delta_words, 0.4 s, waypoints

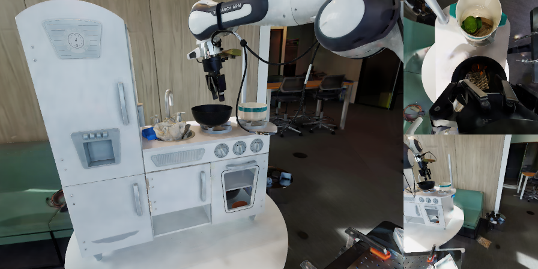R 65 125 841, 17 98 5, 32 -1 -95, 66. Camera 518, -1 31 95, 100 3 0

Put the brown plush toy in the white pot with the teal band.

R right 12 down 73 away 4 tipaway 0 close 1
